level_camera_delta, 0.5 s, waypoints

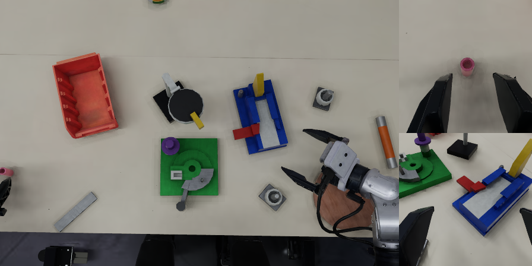R 190 750 129, -77 41 48, 52 -1 85, 83. L -409 795 75, 5 69 72, 100 -2 -5, 38. Camera 851, 0 98 21, 100 0 0

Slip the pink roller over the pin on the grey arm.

L496527522500500500499
